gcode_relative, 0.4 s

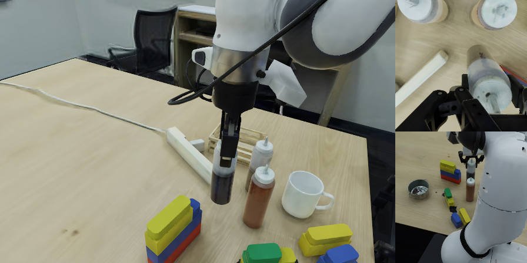R 530 259 181, -1 0 -100, -49 87 1, 49. Camera 353 608 494, 49 -67 -56, -79 -61 5

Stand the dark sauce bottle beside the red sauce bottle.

G91 G1 X-0.9 Y0.9 Z-29.9 A0.0 B-0.3 C0.7 S9.6
